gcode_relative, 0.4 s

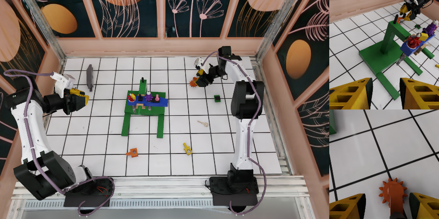R 527 -188 73, 23 66 -71, 95 -33 0, 47. L 281 290 283, 54 -70 -47, -68 -69 25, 29. Camera -167 -5 967, 49 -1 -87, -1 -100 1

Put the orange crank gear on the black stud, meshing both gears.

T1 G91 G1 X2.9 Y6.5 Z-7.0 A0.0 B0.0 C0.0 S48.4
T2 G91 G1 X0.0 Y0.0 Z0.0 A0.0 B0.0 C0.0 S29.2
